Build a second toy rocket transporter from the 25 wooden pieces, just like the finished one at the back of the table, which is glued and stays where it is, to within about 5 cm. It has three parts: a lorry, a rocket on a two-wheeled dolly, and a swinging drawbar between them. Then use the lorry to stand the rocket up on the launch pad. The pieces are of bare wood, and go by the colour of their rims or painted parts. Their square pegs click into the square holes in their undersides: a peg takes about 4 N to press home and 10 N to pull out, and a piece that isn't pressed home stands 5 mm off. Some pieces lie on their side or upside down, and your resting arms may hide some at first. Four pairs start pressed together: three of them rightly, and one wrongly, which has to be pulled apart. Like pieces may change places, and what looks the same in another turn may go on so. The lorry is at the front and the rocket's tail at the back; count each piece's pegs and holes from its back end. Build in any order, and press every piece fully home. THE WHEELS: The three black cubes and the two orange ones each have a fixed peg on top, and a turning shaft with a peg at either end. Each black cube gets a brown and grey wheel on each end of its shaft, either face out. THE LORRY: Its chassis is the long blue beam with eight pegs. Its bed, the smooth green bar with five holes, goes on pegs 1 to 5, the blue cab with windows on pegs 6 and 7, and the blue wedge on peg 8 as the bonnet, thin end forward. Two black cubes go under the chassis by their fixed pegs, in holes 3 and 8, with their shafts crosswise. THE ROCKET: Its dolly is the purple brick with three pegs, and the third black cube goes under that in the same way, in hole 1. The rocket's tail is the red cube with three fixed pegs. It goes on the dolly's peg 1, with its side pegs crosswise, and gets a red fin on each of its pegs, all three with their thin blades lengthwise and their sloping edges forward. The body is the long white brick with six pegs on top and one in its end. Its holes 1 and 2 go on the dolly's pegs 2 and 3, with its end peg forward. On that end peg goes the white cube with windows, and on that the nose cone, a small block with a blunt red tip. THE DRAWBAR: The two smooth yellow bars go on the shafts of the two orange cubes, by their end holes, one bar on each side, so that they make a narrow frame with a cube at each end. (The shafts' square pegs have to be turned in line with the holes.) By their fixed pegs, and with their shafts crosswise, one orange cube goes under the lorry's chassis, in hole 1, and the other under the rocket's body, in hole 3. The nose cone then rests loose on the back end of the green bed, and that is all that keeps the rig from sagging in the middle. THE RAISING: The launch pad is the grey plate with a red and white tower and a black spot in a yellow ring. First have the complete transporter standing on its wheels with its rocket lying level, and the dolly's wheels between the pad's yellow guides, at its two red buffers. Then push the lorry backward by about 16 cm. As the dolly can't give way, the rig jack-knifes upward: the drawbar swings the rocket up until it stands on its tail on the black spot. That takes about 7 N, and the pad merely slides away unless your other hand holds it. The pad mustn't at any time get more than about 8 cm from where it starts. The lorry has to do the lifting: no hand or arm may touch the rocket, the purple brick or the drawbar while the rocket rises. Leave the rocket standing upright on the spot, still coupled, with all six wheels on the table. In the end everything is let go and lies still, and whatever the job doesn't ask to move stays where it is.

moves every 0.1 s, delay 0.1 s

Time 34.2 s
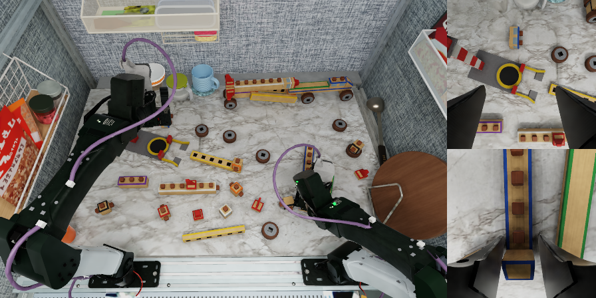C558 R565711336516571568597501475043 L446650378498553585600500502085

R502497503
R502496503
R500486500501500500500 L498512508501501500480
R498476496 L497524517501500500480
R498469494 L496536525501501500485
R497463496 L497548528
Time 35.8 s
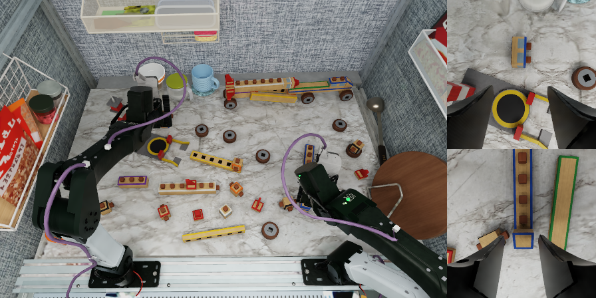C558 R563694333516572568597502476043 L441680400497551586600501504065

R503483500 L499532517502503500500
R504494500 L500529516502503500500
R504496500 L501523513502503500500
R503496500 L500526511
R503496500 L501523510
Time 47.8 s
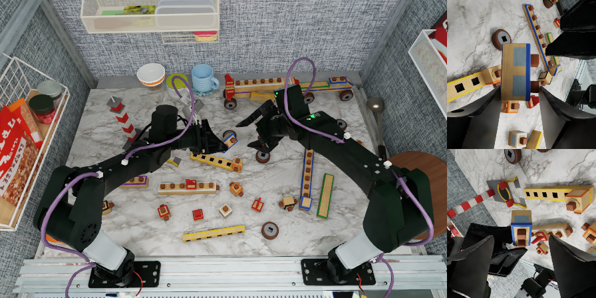C558 R514670370449570550551571452069 L497676365585535539551430451043

L500502500
L500502500
L500502500
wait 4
R493504499
R485508498501501500500
R479511498
R477511498502502500500
R481509502503504500500
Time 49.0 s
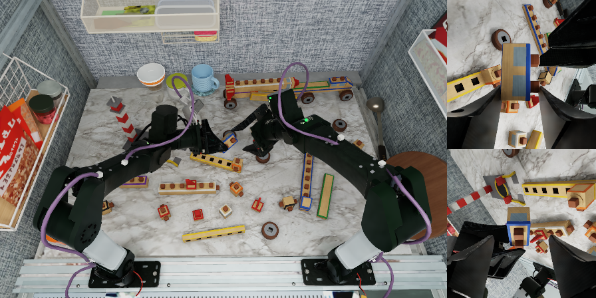C558 R509673368448570548551571452069 L497676365585535539551430451043

R485507504503504500500
R490504506503504500500
R492503506503504500500
R494502505502504499500
R493503504502503499500
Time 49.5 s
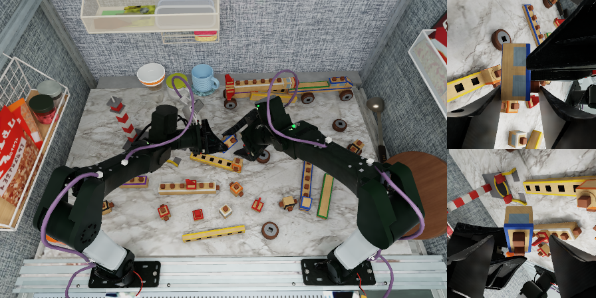C558 R503676367448570549550572452069 L497676365585535539551430451043

R494502504502503499500
R494502504502502499500
R494501504502503499500
R495502504502502499500
R497501504502502499500
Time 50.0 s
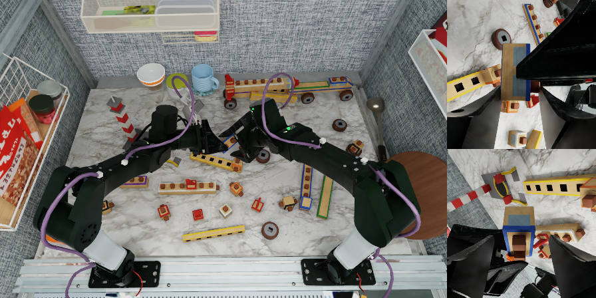C558 R500678367448570550550572451069 L497676365585535539551430451043

R499499505502502499500
R501498505502503499500
R501498504502502499500
R501498504502502499500
R501498504
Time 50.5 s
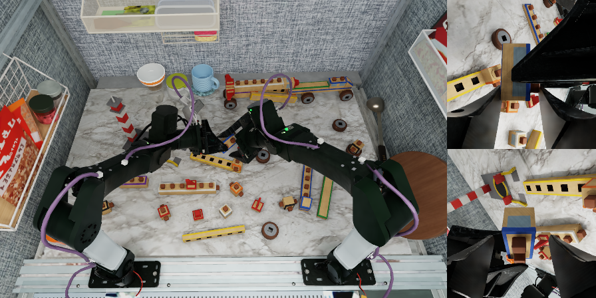C558 R499679367449570550550572451069 L497676365585535539551430451043

R501498504
R501498504
R501498503
R501498503
R500498503
R500498502
R500498502
R500498502
R500498502
R500498502
R500498501
R499498501
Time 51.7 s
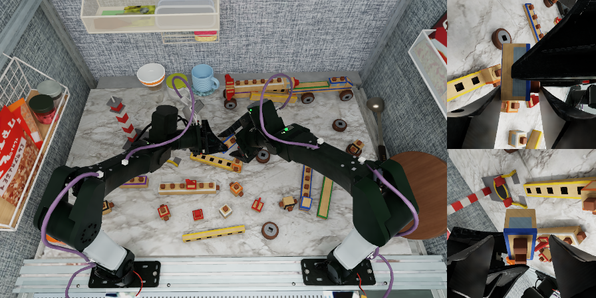C558 R500679368450570551550572451069 L497677365585535539551430451043

R499498501
R499498501
R499498501501500501460
R499498501501500501460
R499498500500500500460
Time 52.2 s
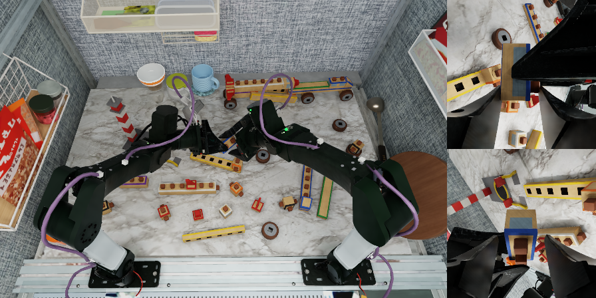C558 R500679368450569552550572452032 L497677365585535539551430451043

R500498500500500500468
R500499500500500500469
R500499500500500500469
hold
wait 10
L500500500500500500518
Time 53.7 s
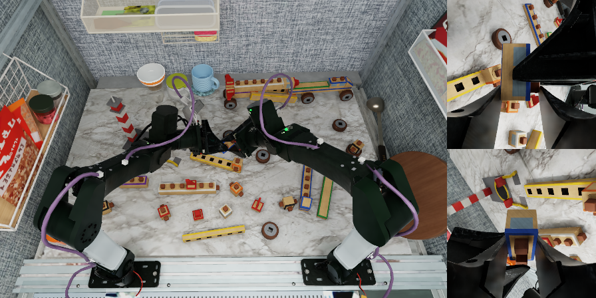C558 R500679368450569552550572452032 L497677365585535539551430451043

L500500500500500500519
L500500500500500500518
hold
hold
hold
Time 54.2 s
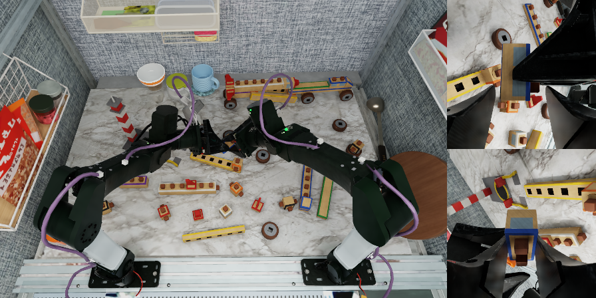C558 R500679368450570552550572452032 L497677365585535539551430451061

hold
R512503499500499497490 L488495494
R525507499499499493490 L475491488501500501500
R538511493498497488490 L482494482504499505500
R548512488498496483490 L491498478509498508500
R545509485498495483490 L502503480510499509500
R546508480497493482490 L511513484510498511500
R548511477496492481490 L513518490511496513500
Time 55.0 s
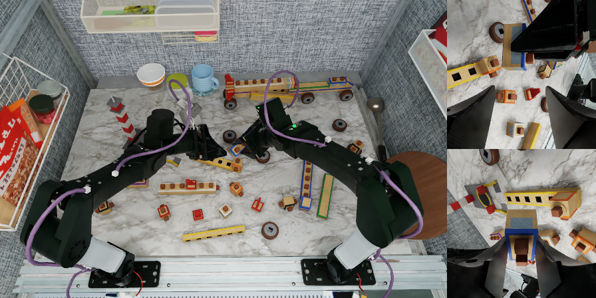C558 R511682366459578548562562451032 L497675358584537539554435447061

R546511479495493482490 L510517495510495512500
R549511479495493482490 L511515496512494512500
R550510477493491481490 L510513498514493511500
R546509478494491483490 L508513499513493510500
R548509477492490483490 L511512499515494509500
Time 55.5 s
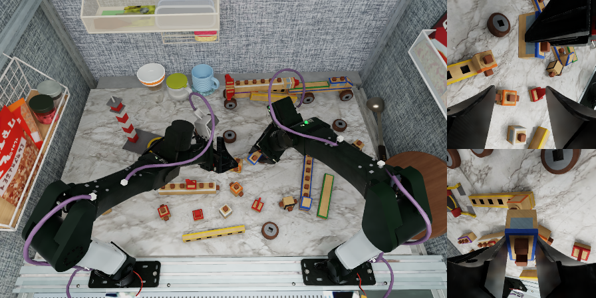C558 R524686361471587540575547452032 L504680353579544543562446443061

R549507477492489484490 L512509503516493509500
R545504478492490486490 L511508504515493508500
R547504478492489486490 L513511503515493508500
R547503477491488486490 L512514503515493509500
R544502478491488488490 L510514504514493508500
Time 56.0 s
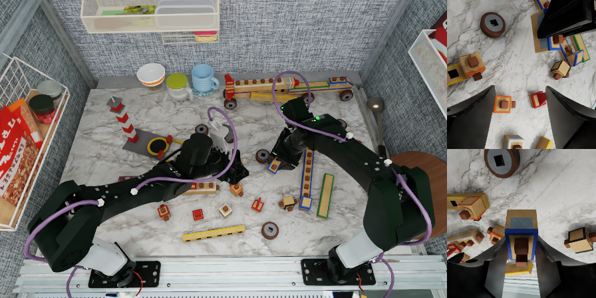C558 R541691354484595527586526457032 L513684349574545550567460437061

R546502477489488488490 L511514503515493508500
R547504476488487489490 L511512504516492508500
R543504477488487490490 L510510504515492507500
R545507475486486490490 L513511502516492507500
R545509474484486491490 L514510503517492507500
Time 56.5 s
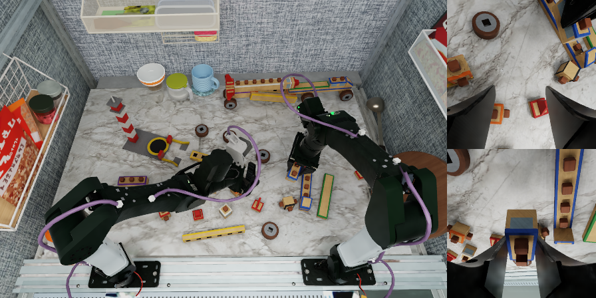C558 R554692350492598517592513464032 L519689345569546556571473435061

R535508478486488493490 L509506506515492505500
R528511479487490495490 L510504506515492505500
R521514481489490496490 L511499508516492503500
R513517484491493497490 L515498507517492503500
R508521484492495498490 L517498505516493503500
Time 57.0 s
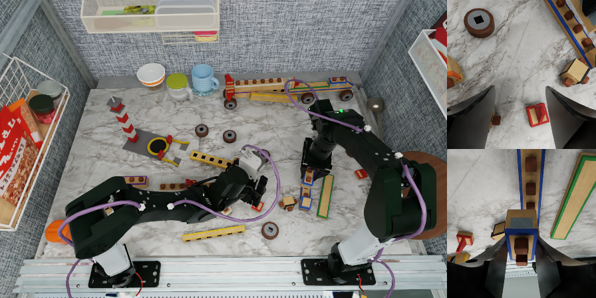C558 R564696346498600506596504474032 L525696342563545563574488434061

R505519485493497498490 L513491508513493501500
R504515486494498499490 L510487512513493499500
R505510489495499499490 L508486513512493498500
R505508489496499499490 L508489511511493498500
R505508488495499499490 L506490509509495498500
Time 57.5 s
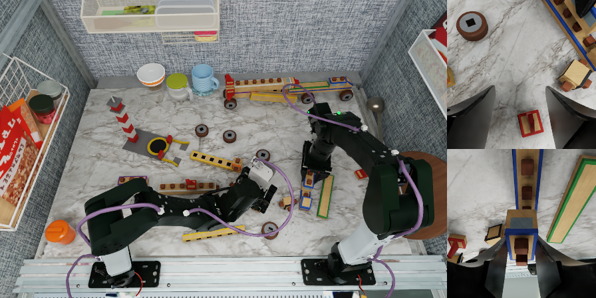C558 R565699345498600504597502476032 L530699340560541569576497435061

R505508487495499499490 L504491509507495498500
R505508487495499499490 L503490511507495497500
R505508487495499499490 L502494511506495497500
R505508487495499499490 L502497509506496498500
R505507487495499499490 L501495508505497498500
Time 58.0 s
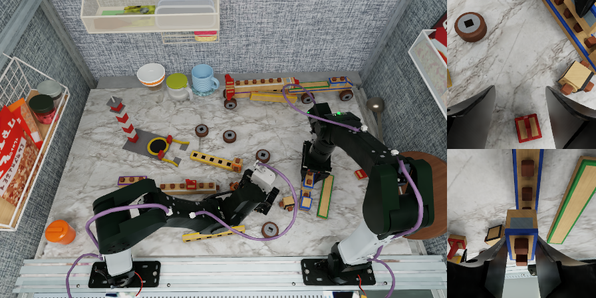C558 R565699346498600505597503476032 L531701340559539571577499436061

R505507487495499499490 L501492508505497498500
R505507487495499499490 L500490508505497498500
R505507487495499499490 L500491508505497498500
R505507487495499499490 L499491507505497498500
R504506489495500499490 L499492507504497499500
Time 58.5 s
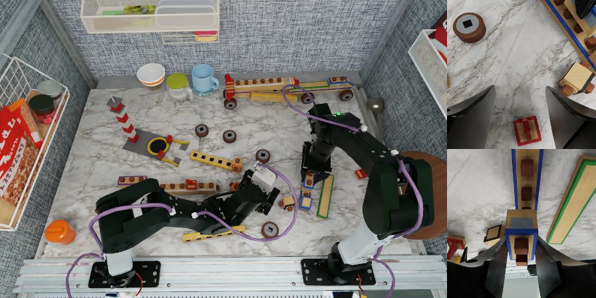C558 R565700345499600504597502477032 L531701340559538571577499436061

R503503492497500499490 L499493507504497499500
R502501495 L498494507504497499500
R502501496 L498494507504497499500
R502500496 L498494507504497499500
R501500496 L498494507504497500500
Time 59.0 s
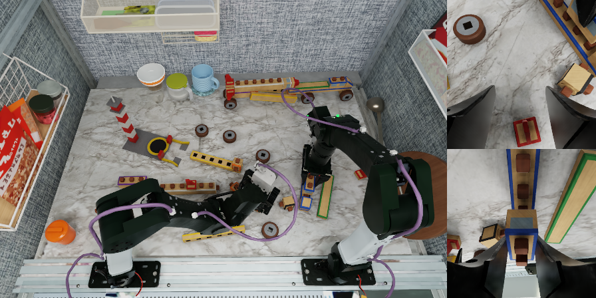C558 R566701343499600502597501477032 L532701341559538571577499436061

R501500496 L498494507504497500500
R501500496 L498495506503497500500
R501500496 L498495506503497499500
R501500496 L499495506503497499500
R501500497 L499495505503497499500
R501500497 L498496505503497500500
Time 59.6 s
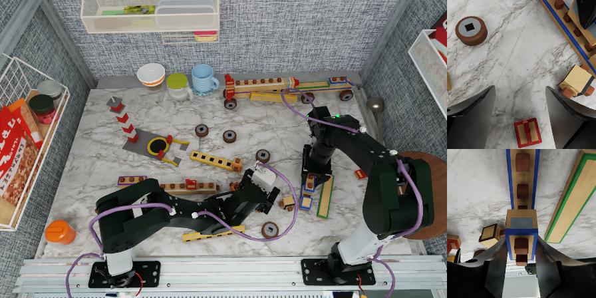C558 R566701343499600502597501477032 L532701341559537572577500437061

L498496505503497500500
L499496505503498500500
L499496504502498500500
L499495504502498499500
L499496504502498499500
L499495504502498499500
L499495504502498499500
L499495504502498499500
L499495504502498499500
L499496504502498499500
L499496504502498499500
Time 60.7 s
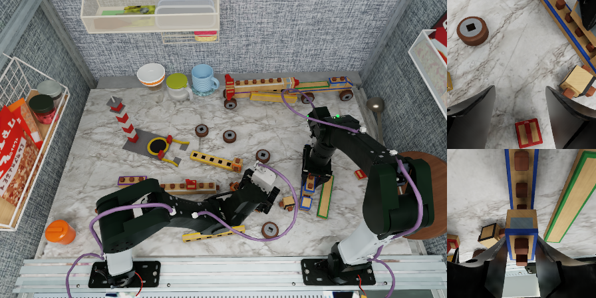C558 R566701343500600501597501477032 L531700341558537572578500437061

L499496504
L499497503
L499498503
L499498503
R499501498 L499498503
R498503496502500500490 L499498503
R498503496 L499498502
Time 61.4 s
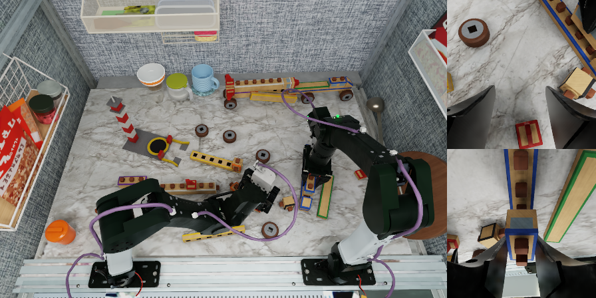C558 R566701342500600500597500477032 L531700342558536573578500438061

R498502499503500501490 L499498503
R497500505505500501490 L499498502
R497500506505500501490 L499498502
R496501506505500501490 L499499502
R497500507505500501490 L499498502
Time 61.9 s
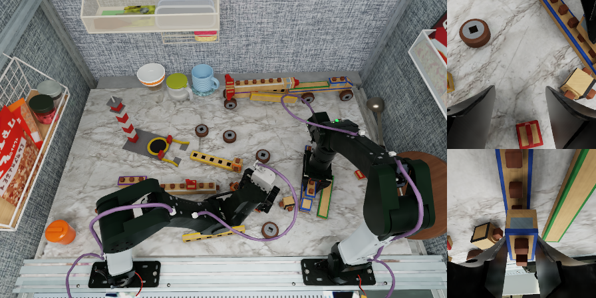C558 R566704339500600498597499477032 L531700342558536573578500438061

R497498507505500501490 L499499502
R497497507505500501490 L499499502
R496497507504500501490 L499499502
R496497507504500501490 L499499502
R496497507504500501490 L499499502
R496496507504500501490
R497496507504500501490
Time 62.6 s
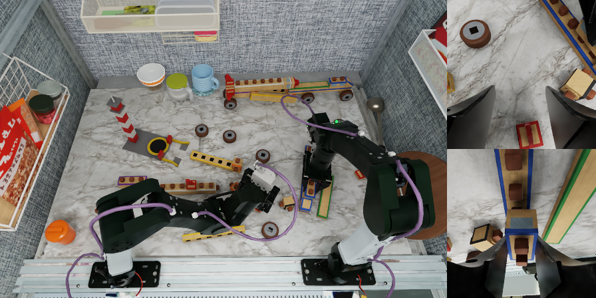C558 R566704339500600498597499477032 L531700342558535573578500438061

R497496507504500501490
R497497507504500501490
R497496507504500501490
R497496506504500501490
R497496506504500501490
R497496506504500501490
R497496506504500501490
R497497506504500501490
R497497506504500501490
R498497505503500501490
R498498504
R498498503
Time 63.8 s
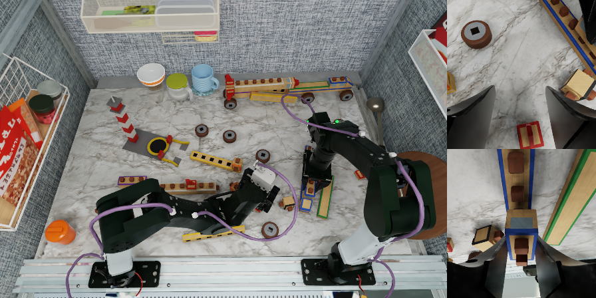C558 R566704340500600500597500477032 L531699342558535574579501438061

R498498503
R498498503
R498498503
R498498503
R498498503
R498498503
R498499502
R498499502
R498499501
R498499501
R498499501
R498499501
R498499501
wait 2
R498499501
R496499501
R497499501
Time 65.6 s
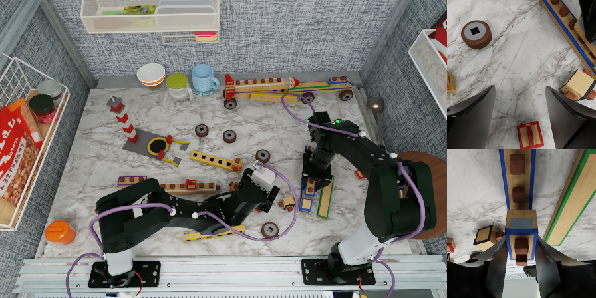C558 R566703341500600501597501477032 L531699342558535574579501438061

R498499501
hold
hold
hold
R499499500
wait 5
R500499498
R500500497500499500490
R500500497
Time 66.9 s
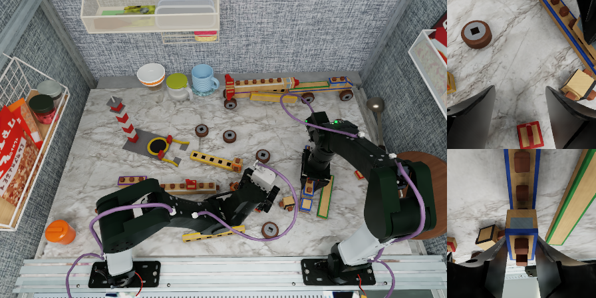C558 R565703341500600502597501477032 L531699342558535574579501438061

R500501497
R500502497
R501503497
R501503496
R501503497
R501503497
R501503497
R501503497
R501502497
R501502497
R501503497
R501502497
R501502497
R501502497
R501503497
R501502497
R501502497
R501503497
R501502497
R501502497
R501503497
R501502497
R501502497
R501503497
R501502497
R501503497
R501502497
R501502497
R501502497
R501502497
R501502497
R501502497
R501502497
R501502497
R500502497
R500502497
R500502497
R500502498
R500502498
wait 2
R500506497497499499490
R501511495495499499490
R501513495494500499490
R501514495493500499490
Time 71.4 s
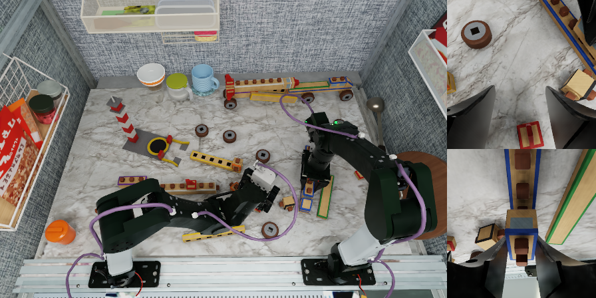C558 R565704340500600501597500477032 L531699342558535574579501438061

R501515497495500499490
R502515499
R502517500499500499490
R503520500
R503523500500500499490
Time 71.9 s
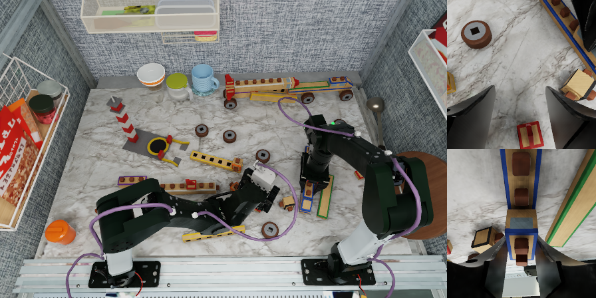C558 R565706339500600498597499477032 L531699342558535574579501438061

R504525500
R504523501
R504523500
R503523500
R503523500
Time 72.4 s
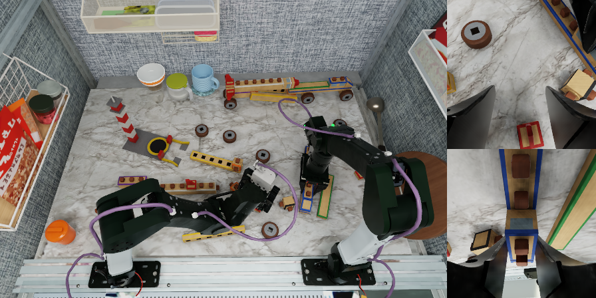C558 R565707339500600499597500477032 L531699342558535574579501438061

R502515501500500499490
R501508501
R500501502501500500490
R499494502501500501490
R499494502
R499495502
R499495504
R500495504
R500495504
R500495504
R500495504
R500495504
R500495504
R500495504
R499495504
R499496504
R499497504
R500498503
R500498502
R499498502
R499498503
R499499503
R500499503
R499499503
R499499503
R499499503
R500499503
R500499503501501500518
R499499503501501500518
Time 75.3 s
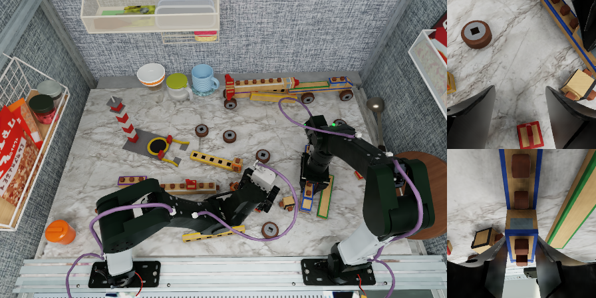C558 R565706339500600500598500478032 L531699342558535574579501438061

R499499502501500500518
hold
hold
hold
hold
